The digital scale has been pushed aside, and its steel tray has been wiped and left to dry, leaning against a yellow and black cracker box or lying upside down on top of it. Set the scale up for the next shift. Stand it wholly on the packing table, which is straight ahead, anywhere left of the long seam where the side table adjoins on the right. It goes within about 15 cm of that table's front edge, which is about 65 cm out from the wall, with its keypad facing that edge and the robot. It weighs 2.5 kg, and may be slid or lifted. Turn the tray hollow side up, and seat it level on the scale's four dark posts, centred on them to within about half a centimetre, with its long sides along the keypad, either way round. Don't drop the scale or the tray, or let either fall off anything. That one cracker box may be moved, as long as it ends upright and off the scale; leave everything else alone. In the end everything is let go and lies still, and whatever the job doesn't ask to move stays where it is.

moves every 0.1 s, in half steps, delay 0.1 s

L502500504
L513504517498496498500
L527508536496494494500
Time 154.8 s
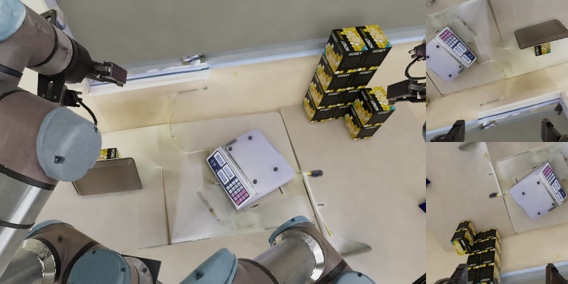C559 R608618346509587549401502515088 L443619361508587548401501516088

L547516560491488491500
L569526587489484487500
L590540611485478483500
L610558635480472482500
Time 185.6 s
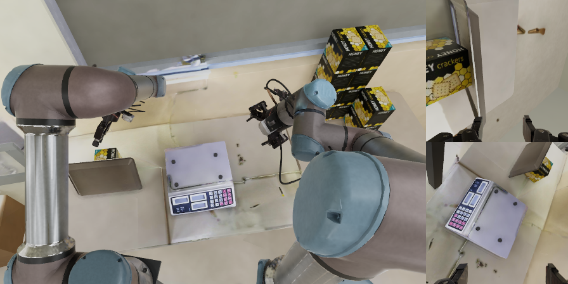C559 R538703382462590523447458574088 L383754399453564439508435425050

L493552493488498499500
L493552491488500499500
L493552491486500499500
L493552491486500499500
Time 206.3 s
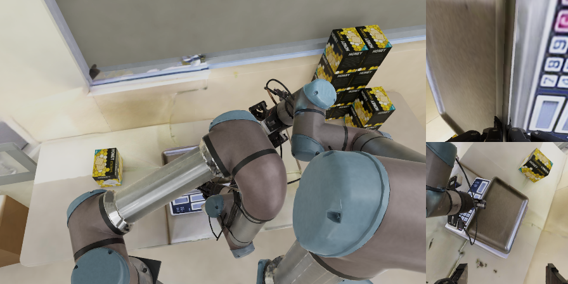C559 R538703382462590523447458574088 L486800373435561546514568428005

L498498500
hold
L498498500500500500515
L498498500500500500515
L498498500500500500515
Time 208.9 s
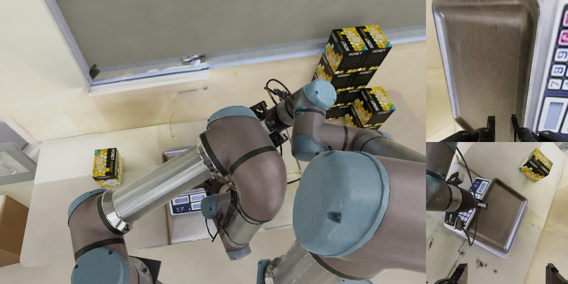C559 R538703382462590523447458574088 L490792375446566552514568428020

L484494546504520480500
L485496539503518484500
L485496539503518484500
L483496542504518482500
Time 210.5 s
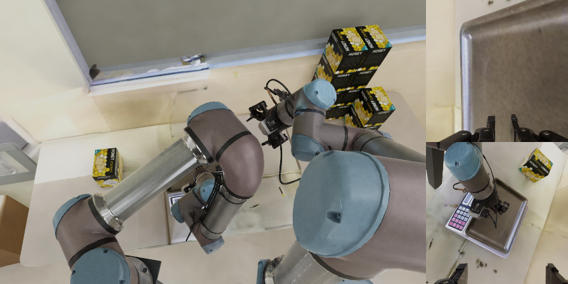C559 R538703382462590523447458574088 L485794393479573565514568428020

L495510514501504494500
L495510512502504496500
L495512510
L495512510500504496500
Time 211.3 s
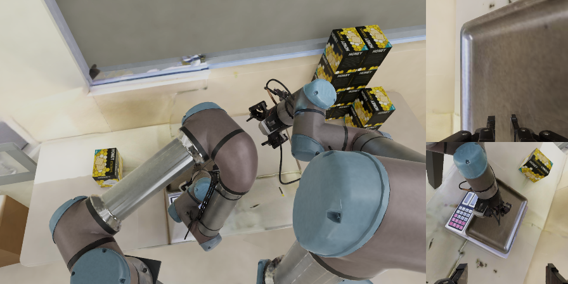C559 R538703382462590523447458574088 L484797396484573566514568428020

L497508506
L497508506502502498500
L497508506
L498506504500502498500
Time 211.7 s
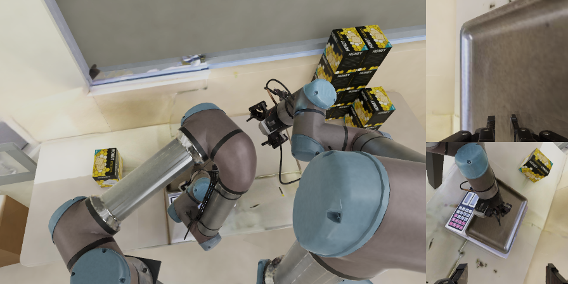C559 R538703382462590523447458574088 L484797397485573567514568428020

L498506504
L498506502
L498508500
L498506500
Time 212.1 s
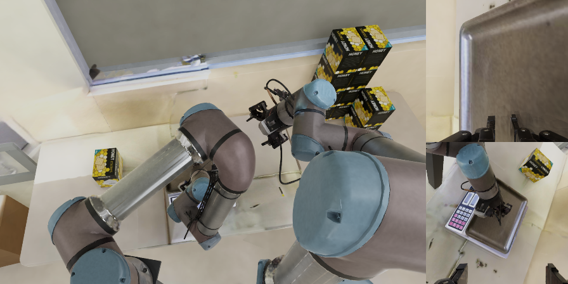C559 R538703382462590523447458574088 L484798397486573567514568428020

L498508500
L500508500
L500508500
L500506500
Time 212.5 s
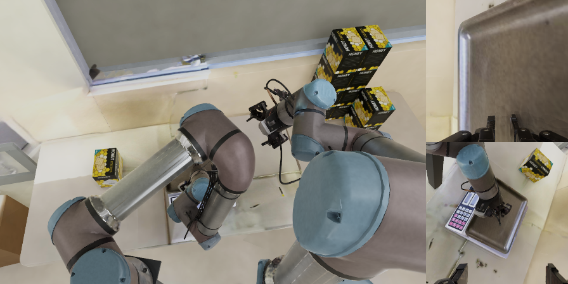C559 R538703382462590523447458574088 L484799397486573567514568428020

L498506498
L498506498
L498506496
L498506496
L498504496
L498504496
L498504496
L498504496
L496464496498500500530
L494422495498500500530
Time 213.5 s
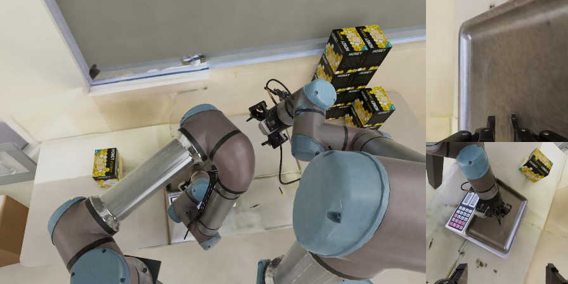C559 R538703382462590523447458574088 L484799398487573567514569429020

L479386486498500500530
L466360481500500500530
L449352470500500500518
L437348463
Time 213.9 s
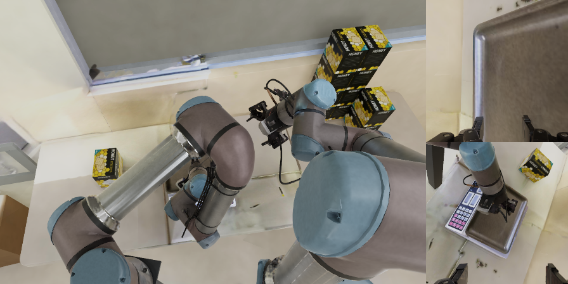C559 R538703382462590523447458574088 L482788396486573567514568428049

L428348460
L424348458
L441384467
L458420477
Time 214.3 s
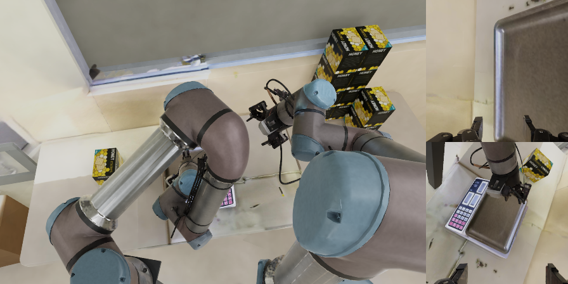C559 R538703382462590523447458574088 L474770392486573567514568428050

L475454486
L487476493
L494488497
L498494498
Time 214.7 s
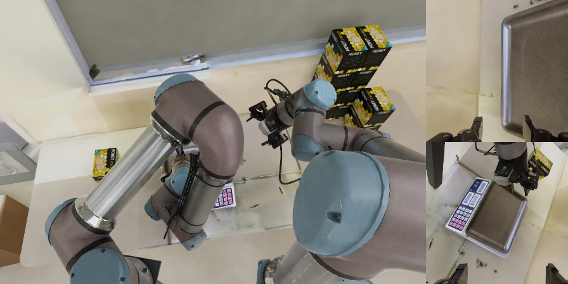C559 R538703382462590523447458574088 L470763390486573567514568428050

hold
hold
hold
hold
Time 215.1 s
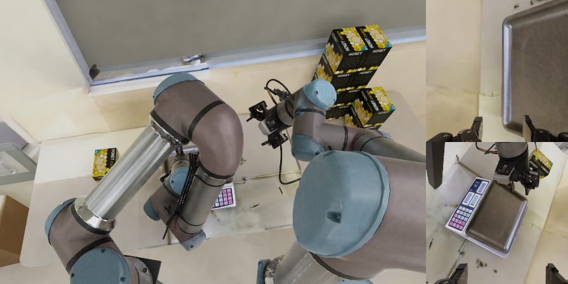C559 R538703382462590523447458574088 L470762389487573567514568428050

hold
hold
hold
hold
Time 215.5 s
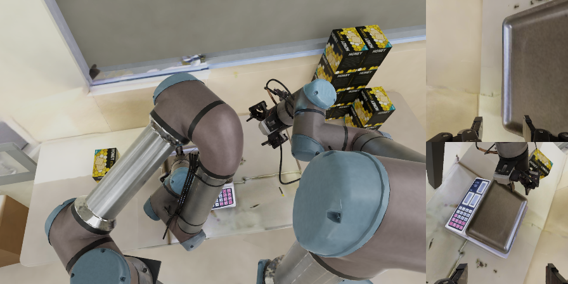C559 R538703382462590523447458574088 L470762389487573567514568428050

hold
hold
hold
hold
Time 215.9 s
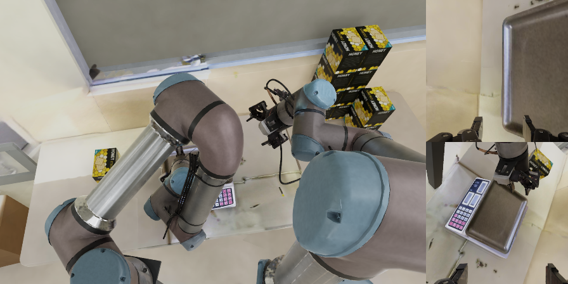C559 R538703382462590523447458574088 L470762390487573567514568428050

hold
hold
hold
hold
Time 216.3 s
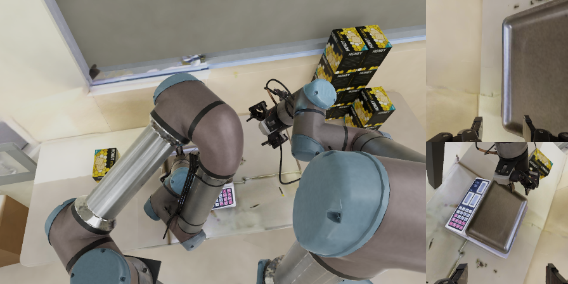C559 R538703382462590523447458574088 L470762390487573567514568428050

done
